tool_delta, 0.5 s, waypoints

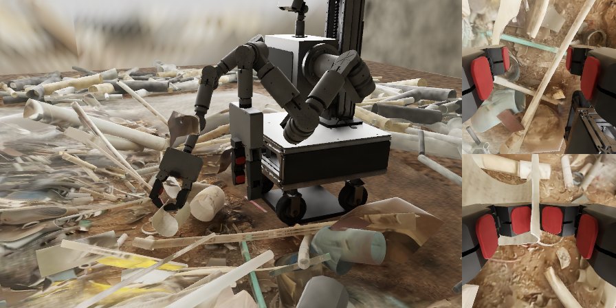R -304 859 1610, -35 75 -56, -93 -23 28, 2. L 52 596 1292, 2 100 2, -33 -1 95, 106. Camera 946, 0 34 94, 100 0 0

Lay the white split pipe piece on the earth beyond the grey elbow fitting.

R484472528498500508498 L498498501
